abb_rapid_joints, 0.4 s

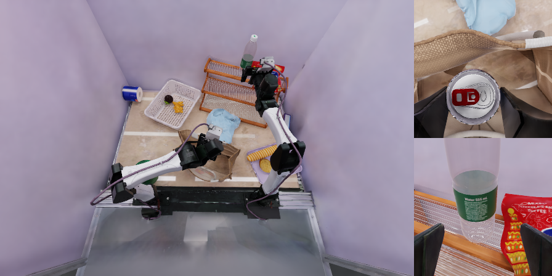R joints 10 108 102 14 3 -1, 593 -212 388, 99 12 12, 12 -99 0, 85. L joints -67 83 78 -45 -32 -30, 213 4 226, 70 -29 -65, -39 -92 -1, 52. Camera -108 49 967, 45 -4 -89, 0 -100 5
T_ROB_R: MoveAbsJ [10.1,108.3,101.6,13.9,2.8,-0.6], vmax, fine, tool0;
T_ROB_R: g_MoveTo 85.4;
T_ROB_L: MoveAbsJ [-67.4,82.6,78.2,-44.9,-31.5,-30.2], vmax, fine, tool0;
T_ROB_L: g_MoveTo 52.1;

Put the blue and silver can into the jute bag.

T_ROB_R: MoveAbsJ [10.4,110.0,104.6,12.5,3.1,-0.7], vmax, fine, tool0;
T_ROB_L: MoveAbsJ [-67.6,82.1,75.8,-43.3,-31.6,-30.2], vmax, fine, tool0;
T_ROB_L: g_MoveTo 45.7;
